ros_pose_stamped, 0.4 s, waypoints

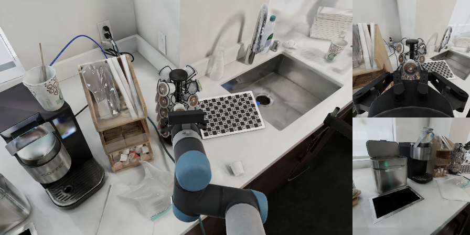R 561 -331 303, 78 -50 -37, -54 -84 0, 45. Camera 152 2 886, 53 -41 -75, -61 -79 0
pose: {position: {x: 0.5607, y: -0.3310, z: 0.3035}, orientation: {x: 0.795, y: -0.233, z: 0.538, w: 0.157}}
gripper: {position: 0.0453}

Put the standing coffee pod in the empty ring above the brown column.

pose: {position: {x: 0.5875, y: -0.3453, z: 0.3138}, orientation: {x: 0.791, y: -0.239, z: 0.540, w: 0.163}}
gripper: {position: 0.0247}
